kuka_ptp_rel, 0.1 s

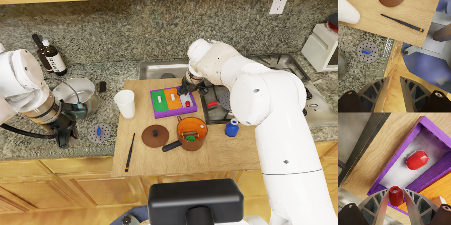R joints 29 -95 -78 -50 -48 -36 -30, 663 -57 73, 38 14 -91, -66 73 -17, 23. L joints -98 -57 94 -111 -67 22 -65, 341 313 209, 18 -3 -98, -94 -29 -16, 17. Camera -21 27 722, 65 -1 -76, -4 -100 -3

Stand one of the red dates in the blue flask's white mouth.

R: PTP_REL {A1 1.30, A2 1.05, A3 0.63, A4 -1.72, A5 3.64, A6 -1.77, A7 2.57}
R: GRIP(12.2)
L: GRIP(17.5)
